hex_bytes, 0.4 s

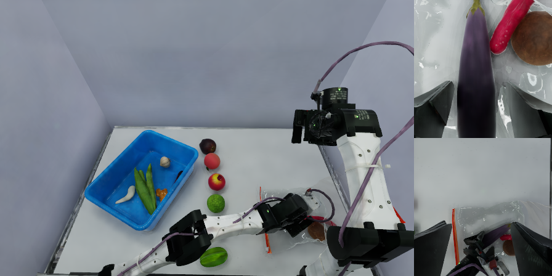R 323 538 465, 6 76 65, 99 1 -10, 72. L 322 831 317, 70 61 36, 45 1 -89, 67. Camera 864, -1 75 66, 100 1 0

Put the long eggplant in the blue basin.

80080080080080080035F808815825808805811418
